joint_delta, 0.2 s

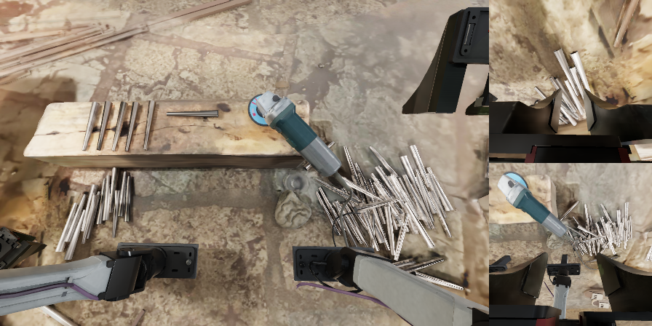R joints -12 85 110 -87 -4 -10, 273 -279 457, 47 -2 -88, -2 -100 1, 87. L joints 84 121 75 -41 -16 -68, 25 598 114, -27 8 -96, 46 89 -5, 39. Camera 113 4 703, 27 1 -96, 2 -100 0

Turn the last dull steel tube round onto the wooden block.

L525567526525465337501
